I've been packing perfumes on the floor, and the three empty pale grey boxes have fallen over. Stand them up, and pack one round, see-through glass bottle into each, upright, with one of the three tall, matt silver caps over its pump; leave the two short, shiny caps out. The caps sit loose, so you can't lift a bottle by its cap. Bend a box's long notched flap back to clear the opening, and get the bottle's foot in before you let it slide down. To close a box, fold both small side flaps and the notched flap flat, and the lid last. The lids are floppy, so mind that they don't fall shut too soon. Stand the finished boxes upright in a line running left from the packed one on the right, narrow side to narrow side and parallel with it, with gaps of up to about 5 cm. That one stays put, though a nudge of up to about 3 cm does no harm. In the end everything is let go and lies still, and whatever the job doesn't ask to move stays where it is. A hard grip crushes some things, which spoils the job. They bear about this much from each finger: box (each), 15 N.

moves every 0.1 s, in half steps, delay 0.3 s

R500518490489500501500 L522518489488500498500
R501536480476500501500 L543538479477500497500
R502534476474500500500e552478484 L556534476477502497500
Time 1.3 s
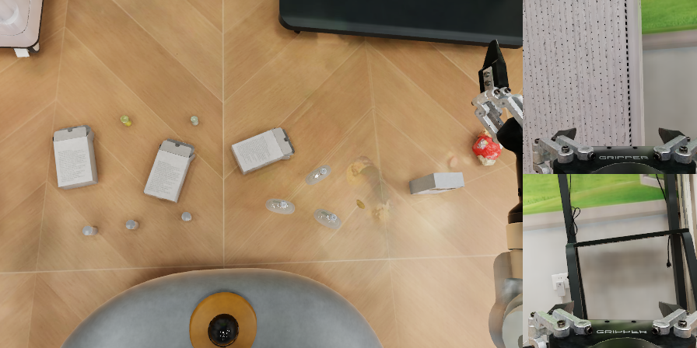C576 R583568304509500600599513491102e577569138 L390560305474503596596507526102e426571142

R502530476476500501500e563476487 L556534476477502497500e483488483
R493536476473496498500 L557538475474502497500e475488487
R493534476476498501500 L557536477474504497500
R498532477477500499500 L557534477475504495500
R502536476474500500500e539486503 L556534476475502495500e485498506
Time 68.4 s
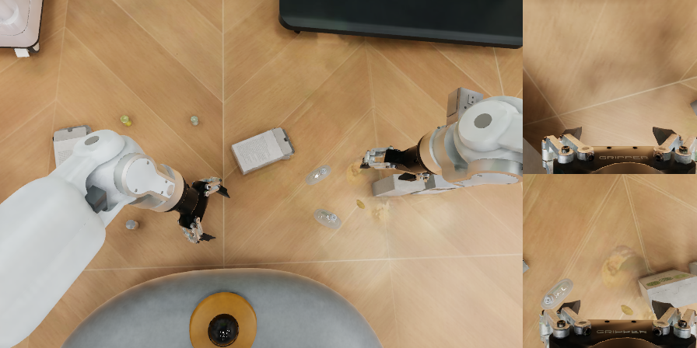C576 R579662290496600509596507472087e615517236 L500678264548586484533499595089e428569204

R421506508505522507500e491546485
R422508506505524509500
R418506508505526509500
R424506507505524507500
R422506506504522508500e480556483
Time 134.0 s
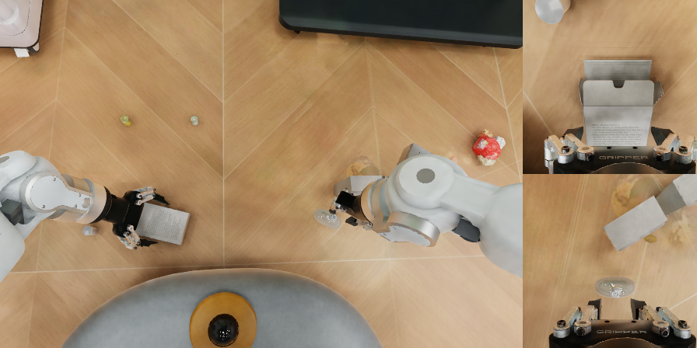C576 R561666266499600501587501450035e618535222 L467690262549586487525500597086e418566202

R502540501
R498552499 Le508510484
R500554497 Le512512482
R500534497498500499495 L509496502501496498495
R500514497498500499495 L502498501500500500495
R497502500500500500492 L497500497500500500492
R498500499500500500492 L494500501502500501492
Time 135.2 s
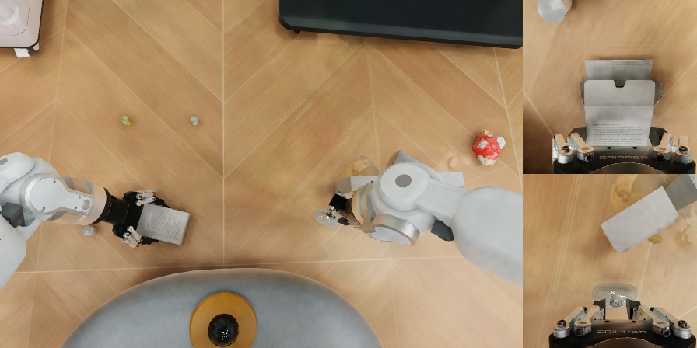C576 R562676266500600501587500450022e614539223 L467690261549587488525499597075e419567200

R500500500500500500493 L501500498500500500506
R500500500500500500494
R500500500500500500495
R500500500500500500495
R500500500500500500506 L499470502502500510500
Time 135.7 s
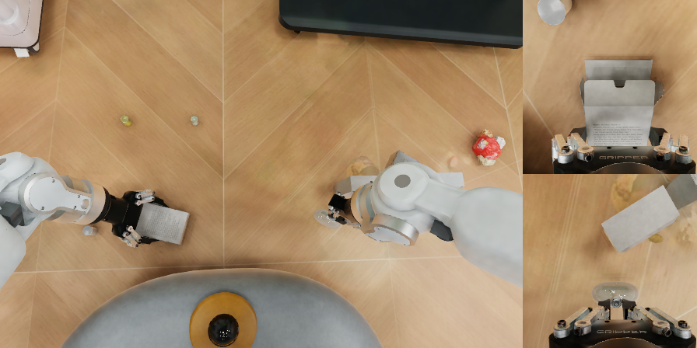C576 R561676266500600501587500450014e614539223 L467690261549587488525499597074e418567199

L499442502505500519500
L506422505509502520500
L519442505516516506500e476500460
L523466503521528494500e484500472
L514488501522530489500
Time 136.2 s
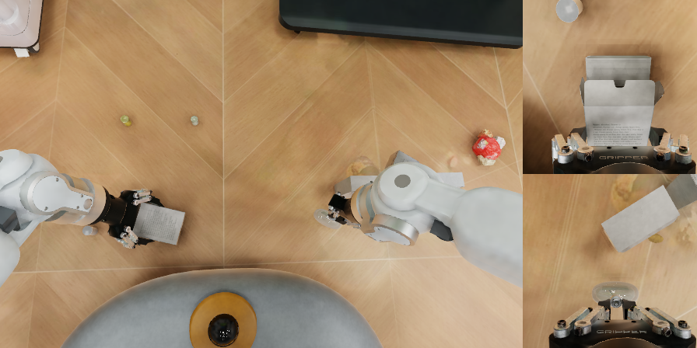C576 R561676266500600501587500450014e614539223 L465681262538592490523501597074e413567194

L510494503523530491500
L510500500523530491500
L514500499523532491500
L511500499524530493500
L511500499525530495500
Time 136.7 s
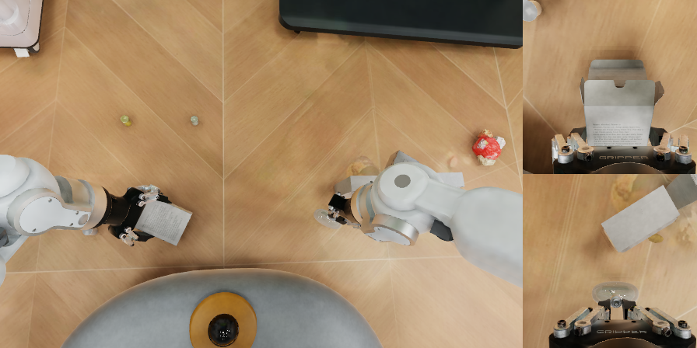C576 R561676266500600501587500450014e614539223 L470677264544590499547478585074e408566189

L513498497526530493500
L513498497525530492500
L510500498525530495500e470476517
L510500500527528496500e468472523
L507500498527530499500
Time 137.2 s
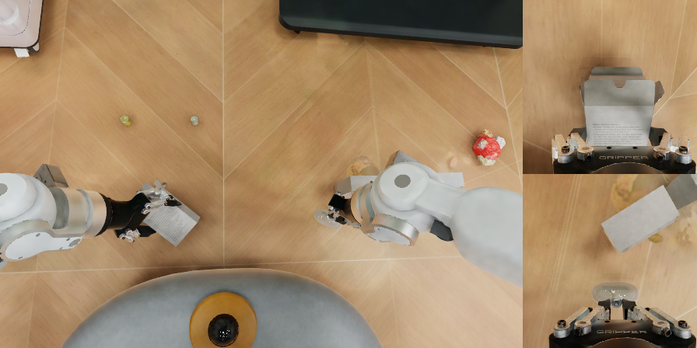C576 R561676266500600501587500450014e614539223 L473676265550586507566456562074e404563188

L513500497527530496500
L516498500527528496500
L509500502527526499500e480476525
L509500502530526499500e479474529
L506502499530530501500
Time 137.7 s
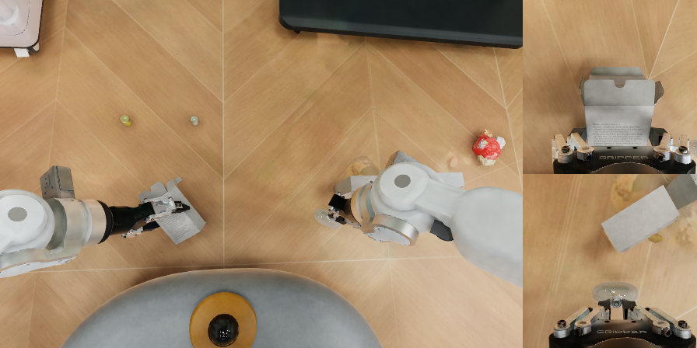C576 R561676266500600501587500450014e614539223 L477675266556581515576442530075e399559192

L508502496528528500500
L512498502528524500500
L509500502530524501500
L509500502530524501500
L509500502530524501500
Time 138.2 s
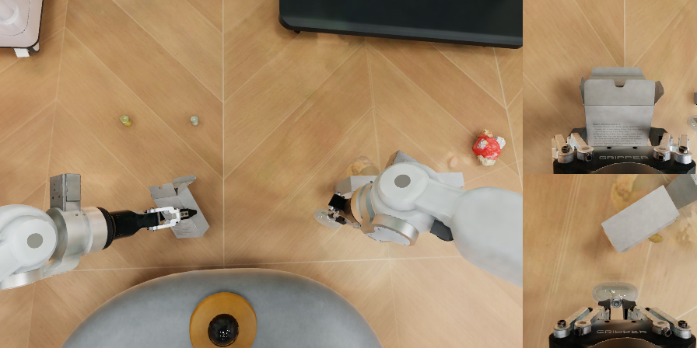C576 R561676266500600501587500450014e614539223 L480675267562575523578438494075e396556195

L509500502532524503500
R496470499 L510500500529520503500
R491440498 L511500499526518503500
R489434504502502501500e528480484 L510500500520514501500
R465448505502508501500e510498488 L510500500520514501500
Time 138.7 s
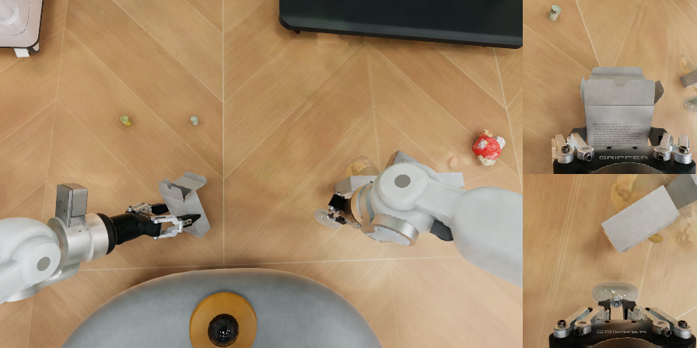C576 R561675265500600500587500450014e615539223 L483674269566569530575446461074e396555196

R443462494502514501500 L510500503523514503500
R431470487500512503500 L510500500520514504500
R428472487500512503500 L510500500522514502500
R429472488500514503500 L509500502523514503500
R426472489500514503500 L508502499520512504500
